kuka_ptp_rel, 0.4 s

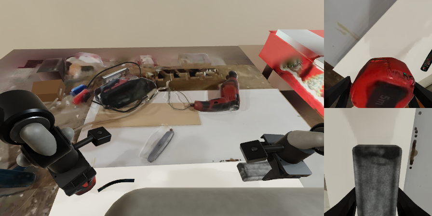R joints -97 90 -118 -135 7 23 -47, 249 -214 73, -1 17 -98, 100 7 0, 46. L joints -88 92 -106 -136 61 60 -5, 228 273 76, 1 1 -100, -67 -74 -2, 69. Torso joints 535. Base. Camera 64 59 498, 70 0 -71, 0 -100 0

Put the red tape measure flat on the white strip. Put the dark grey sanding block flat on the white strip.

R: PTP_REL {A1 3.77, A2 -3.39, A3 -0.81, A4 -1.10, A5 1.14, A6 4.13, A7 6.05}
R: GRIP(0.5)
L: PTP_REL {A1 3.77, A2 -2.52, A3 -1.78, A4 0.00, A5 3.06, A6 -2.88, A7 7.19}
L: GRIP(28.1)
